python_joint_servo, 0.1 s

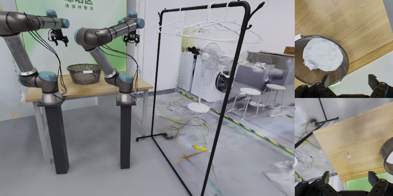R joints 44 -127 110 -95 -70 -40, 375 -353 1133, 49 -1 -87, 3 100 1, 88. L joints 74 -107 106 -112 -88 0, 484 303 1089, 40 -7 -92, 25 97 4, 88. Camera -1361 -212 1304, 91 -18 -38, -16 -98 6
right.servo_j([0.769, -2.215, 1.928, -1.661, -1.216, -0.705])
right.gripper.move(0.088)
left.servo_j([1.297, -1.876, 1.854, -1.962, -1.529, -0.002])
left.gripper.move(0.088)

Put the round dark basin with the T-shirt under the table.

left.servo_j([1.346, -1.596, 1.763, -2.101, -1.628, 0.228])
